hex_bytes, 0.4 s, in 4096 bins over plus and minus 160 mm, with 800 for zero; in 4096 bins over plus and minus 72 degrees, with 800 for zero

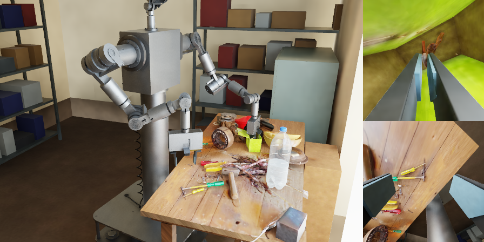R 17 695 1358, 0 100 0, -98 0 -18, 82. L 451 828 1911, 0 100 -1, -45 -1 -89, 7. Base. Camera 879, 0 34 94, 100 0 0

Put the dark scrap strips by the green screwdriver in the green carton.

8008008008008008000008098276E97FC7FD808BC2800800800
